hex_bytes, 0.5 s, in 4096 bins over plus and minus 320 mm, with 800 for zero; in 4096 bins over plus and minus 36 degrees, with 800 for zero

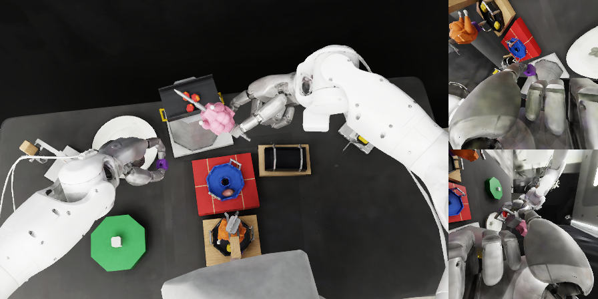R 20 774 306, -66 37 -65, 21 -74 -63, 30, tips -42 -76 198, -40 -115 198, -19 -77 100, 0 -79 94, 19 -84 81. L -144 916 272, 48 88 -6, -16 16 98, 20, tips -41 84 194, -40 113 196, -17 76 101, 2 78 95, 21 81 85. Camera 1073, 0 95 32, 100 0 0

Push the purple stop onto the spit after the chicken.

800800800800800800D6880080080080080080080080080080080080080080080065789F5C89FC483857F27800800800800800800800800800800800800800800800
